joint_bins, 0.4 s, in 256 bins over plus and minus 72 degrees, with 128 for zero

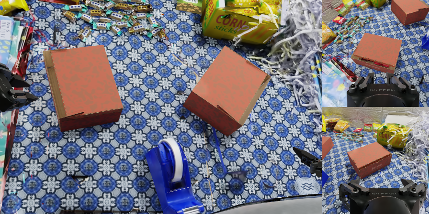R joints -121 72 70 134 19 -33 -39, 296 -334 157, 76 24 -60, 29 -96 -2, 102. L joints 75 -15 -21 -114 -37 34 39, 415 232 144, 34 -52 -78, -87 -49 -6, 30. Camera 7 217 855, 45 -28 -85, -13 -96 25

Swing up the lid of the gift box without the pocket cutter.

128 128 128 128 128 128 128 255 80 104 166 155 160 122 164 75
